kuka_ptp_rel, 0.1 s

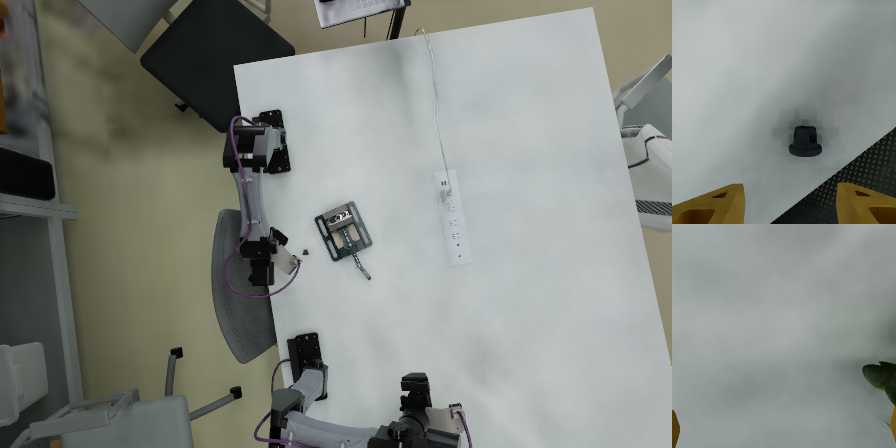R joints -13 78 97 -84 -6 -11, 275 -396 299, 43 1 -90, -1 -100 -2, 93. L joints -99 106 73 -59 0 -50, -51 30 52, 1 3 -100, -75 -66 -3, 37. Camera 127 -18 1262, 1 7 -100, 99 -17 0

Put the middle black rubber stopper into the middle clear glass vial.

L: PTP_REL {A1 0.02, A2 -0.11, A3 -0.17, A4 0.09, A5 0.06, A6 0.18}
L: GRIP(37.1)
